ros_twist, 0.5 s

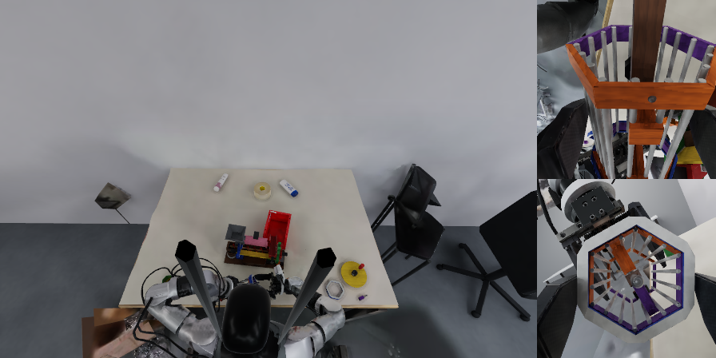R 199 9 121, -9 97 21, 85 18 -50, 72. L 177 77 108, 15 -41 -90, 93 36 -1, 67. Camera -49 -47 1061, 65 3 -76, 6 -100 1

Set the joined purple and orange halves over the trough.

right_twist: {linear: {x: -0.001, y: 0.003, z: 0.001}, angular: {x: 0.00, y: 0.00, z: 0.00}}
right_gripper: {position: 0.031}
left_twist: {linear: {x: 0.000, y: 0.000, z: 0.000}, angular: {x: 0.00, y: 0.00, z: 0.00}}
left_gripper: {position: 0.027}
